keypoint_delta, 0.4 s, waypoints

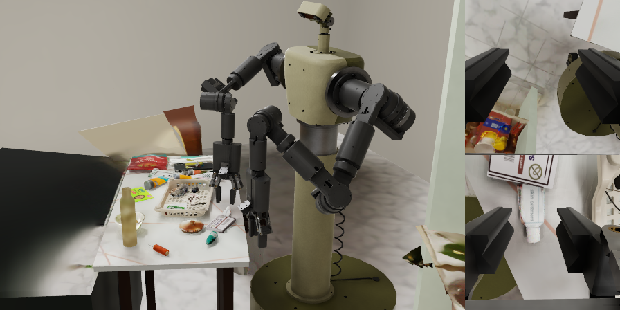R -24 795 1730, -3 99 -10, -97 0 26, 37. L 72 755 1378, 1 100 4, -34 -4 94, 53. Camera 853, 0 34 94, 100 0 0

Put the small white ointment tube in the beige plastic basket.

R503544494505501501495501500 L500500500498500504501500496
